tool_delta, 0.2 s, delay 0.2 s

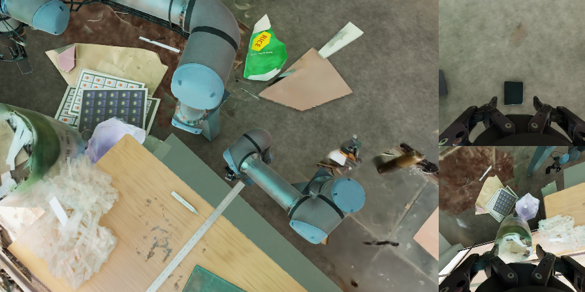R -590 784 394, -36 92 -15, 48 4 -88, 88. L 92 1886 178, 0 100 0, 59 0 -81, 88. Camera 1968, 0 99 17, 100 0 0

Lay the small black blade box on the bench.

R500500500500500500499 L499497563500500500500
